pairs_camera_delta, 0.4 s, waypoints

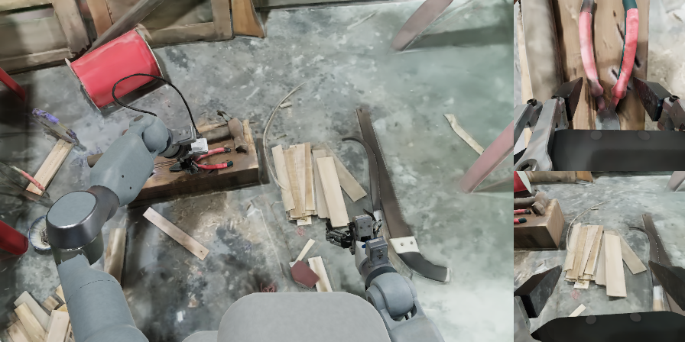R 233 113 1256, -18 -52 84, 97 -21 8, 101. L -172 -31 1431, 32 20 93, 18 95 -26, 61. Camera 1441, 1 -37 -93

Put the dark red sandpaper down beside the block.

R: position x=-31 y=+91 z=+38 rotation rx=-7.5 ry=-0.7 rz=-16.5 grip=-13 | L: position x=+11 y=-8 z=-72 rotation rx=-0.2 ry=-0.2 rz=+0.0 grip=+3
